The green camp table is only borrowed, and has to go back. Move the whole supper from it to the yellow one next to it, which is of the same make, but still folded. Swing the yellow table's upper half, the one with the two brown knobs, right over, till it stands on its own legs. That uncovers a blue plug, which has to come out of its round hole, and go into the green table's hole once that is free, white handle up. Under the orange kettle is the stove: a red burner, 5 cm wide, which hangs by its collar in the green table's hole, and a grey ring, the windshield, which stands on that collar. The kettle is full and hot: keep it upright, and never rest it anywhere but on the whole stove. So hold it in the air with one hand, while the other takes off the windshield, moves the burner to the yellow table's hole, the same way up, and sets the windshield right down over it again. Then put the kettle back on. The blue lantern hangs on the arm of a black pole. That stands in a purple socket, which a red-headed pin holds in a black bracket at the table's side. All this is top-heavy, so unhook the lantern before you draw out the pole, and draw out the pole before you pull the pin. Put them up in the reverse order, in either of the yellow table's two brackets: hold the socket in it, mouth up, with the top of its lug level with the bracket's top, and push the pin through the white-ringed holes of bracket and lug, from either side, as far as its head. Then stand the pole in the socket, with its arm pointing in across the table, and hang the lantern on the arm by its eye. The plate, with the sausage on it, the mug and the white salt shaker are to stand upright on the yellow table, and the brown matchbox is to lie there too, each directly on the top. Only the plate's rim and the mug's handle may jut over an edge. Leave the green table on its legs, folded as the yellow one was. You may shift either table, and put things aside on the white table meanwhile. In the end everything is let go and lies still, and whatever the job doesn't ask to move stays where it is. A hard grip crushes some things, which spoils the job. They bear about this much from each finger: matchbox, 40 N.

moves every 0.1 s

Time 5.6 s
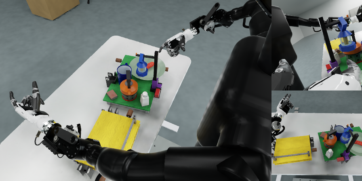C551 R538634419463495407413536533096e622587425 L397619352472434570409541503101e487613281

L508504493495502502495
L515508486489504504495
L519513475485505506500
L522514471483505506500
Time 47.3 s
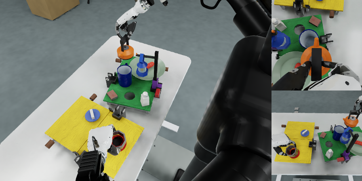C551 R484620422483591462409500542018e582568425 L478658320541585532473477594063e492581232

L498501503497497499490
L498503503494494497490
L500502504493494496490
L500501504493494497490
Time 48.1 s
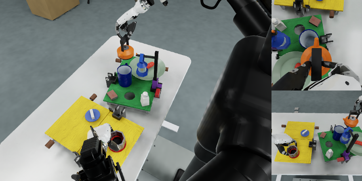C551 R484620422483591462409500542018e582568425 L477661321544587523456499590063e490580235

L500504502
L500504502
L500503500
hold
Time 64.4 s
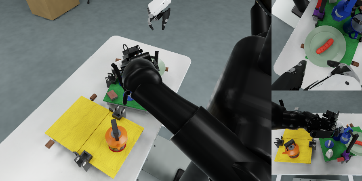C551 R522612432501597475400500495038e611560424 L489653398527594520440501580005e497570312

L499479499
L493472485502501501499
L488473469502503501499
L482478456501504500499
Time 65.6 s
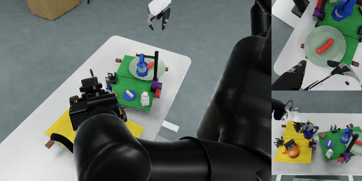C551 R522612432501597475400500495038e611560424 L468639346530594512461501592005e487555264

L475500449502504499499
L476502448502503500499
L479503447501502500499
L485504451501502500499
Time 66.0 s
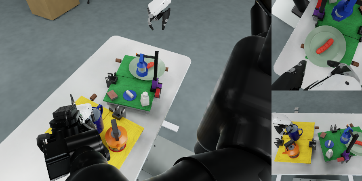C551 R522612432501597475400500495038e611560424 L460641324532594510467501594005e489557250

L489505456
L495511475
L498515492
L500510500
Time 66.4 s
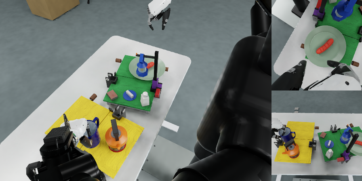C551 R522612432501597475400500495038e611560424 L458646315532594511466500594005e490559245

L500504500
hold
hold
hold
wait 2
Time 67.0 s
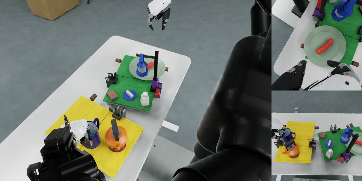C551 R522612432501597475400500495038e611560424 L458646315532594511466500594005e490560245

L500507501501501500499
L500515501
L501517500
L501513500
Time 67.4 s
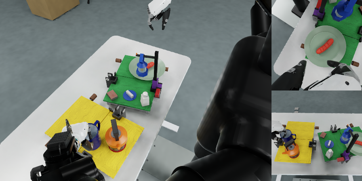C551 R522612432501597475400500495038e611560424 L458651315532594512467499594005e488562247

L501507500500501500531
L500502500500501500531
L500500501500500500517
L501500501500500500505
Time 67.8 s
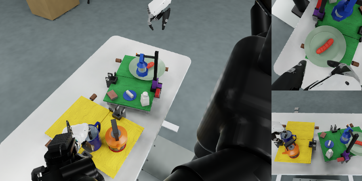C551 R522612432501597475400500495038e611560424 L458653315531594512468499595025e488562247

hold
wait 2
L500488500
L500477500
L499468508500499500500
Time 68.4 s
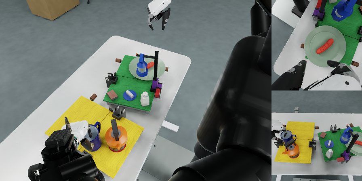C551 R522612432501597475400500495038e611560424 L458647315532594511467500595025e489560247

L500465514500498499500
L503479538502496497516
L506497557502494496516
L512513563501495496521
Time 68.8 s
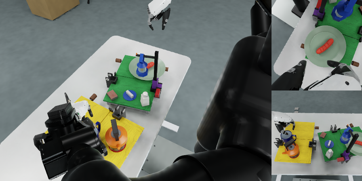C551 R522612432501597475400500495038e611560424 L459640332535592517460499592041e488558255

L514518562501495497516
L514522561501495497522
L513524561502496497517
L513529560502496497509e492530548
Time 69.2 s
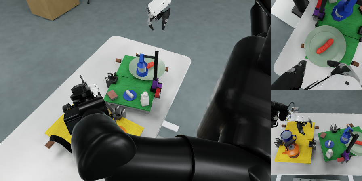C551 R522612432501597475400500495038e611560424 L464648358537590523452498588063e483565275

L512532559501495496500e496535549
L511534552501495496500
L510534546501496496500
L507526533500498497500
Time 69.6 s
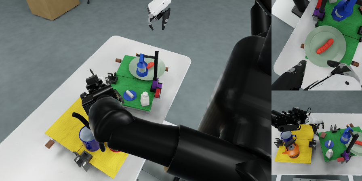C551 R522612432501597475400500495038e611560424 L467660379540587527446498584064e483578292

L505519521500499498500
L503509510
L502504502
hold
